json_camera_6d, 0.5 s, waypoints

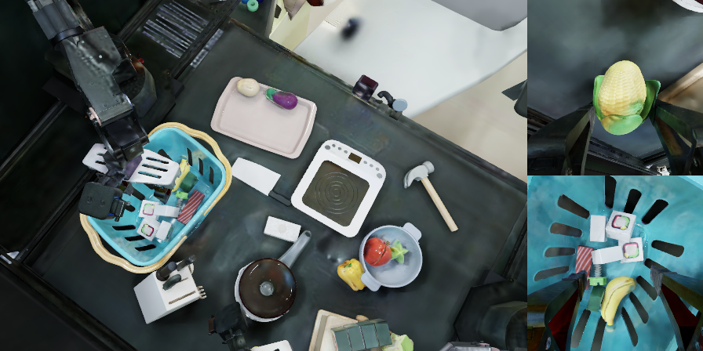R -217 36 657, -6 59 80, -96 -24 11, 61. L 6 370 640, 22 45 86, 89 -45 1, 47. Camera 757, 0 -27 -96
{"right": {"position": [-0.217, 0.036, 0.657], "rotation": [-0.257, 0.770, -0.584, -0.965, -0.241, 0.108], "gripper": 0.061}, "left": {"position": [0.006, 0.370, 0.640], "rotation": [-0.393, -0.768, 0.505, 0.892, -0.451, 0.008], "gripper": 0.047}}

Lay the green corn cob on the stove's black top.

{"right": {"position": [-0.217, 0.036, 0.657], "rotation": [-0.256, 0.769, -0.585, -0.965, -0.240, 0.107], "gripper": 0.061}, "left": {"position": [0.009, 0.341, 0.566], "rotation": [-0.383, -0.774, 0.504, 0.898, -0.440, 0.008], "gripper": 0.026}}
